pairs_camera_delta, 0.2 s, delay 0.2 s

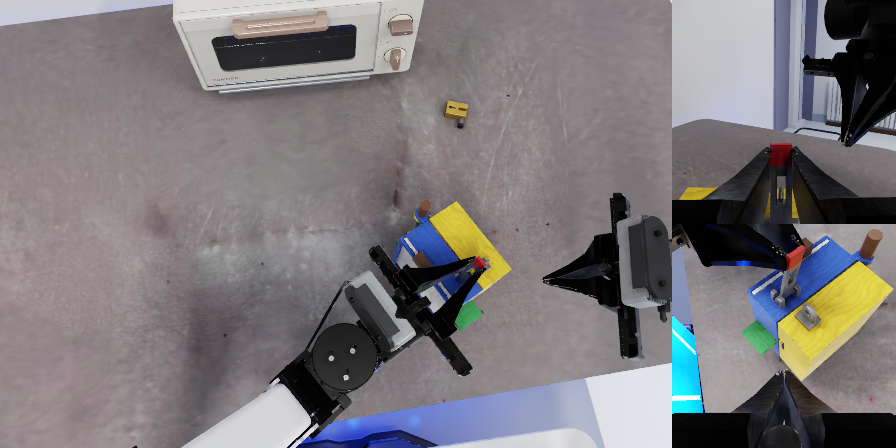R 250 65 577, -66 18 73, 12 -93 34, 0. L 154 52 574, 82 -57 9, 57 77 -30, 13. Camera 764, 0 -34 -94

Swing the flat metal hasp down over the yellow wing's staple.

L: position x=+5 y=-2 z=+0 rotation rx=-2.0 ry=-3.9 rz=+1.4 grip=-13
